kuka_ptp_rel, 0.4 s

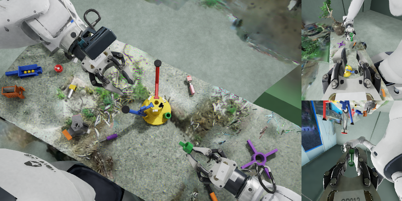R joints -114 29 72 -104 129 36 64, 332 -246 241, 15 97 -21, -98 12 -14, 15. L joints 22 -50 -24 -97 15 -53 -16, 365 -46 367, -22 -95 -21, -96 25 -10, 29. Camera 176 -213 956, 30 17 -94, 48 -88 0

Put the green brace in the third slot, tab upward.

R: PTP_REL {A1 -17.93, A2 -3.04, A3 21.80, A4 -7.81, A5 14.73, A6 -9.24, A7 -4.60}
R: GRIP(0.0)
L: PTP_REL {A1 -0.76, A2 0.29, A3 0.94, A4 -0.01, A5 0.13, A6 0.18, A7 0.72}
L: GRIP(28.0)
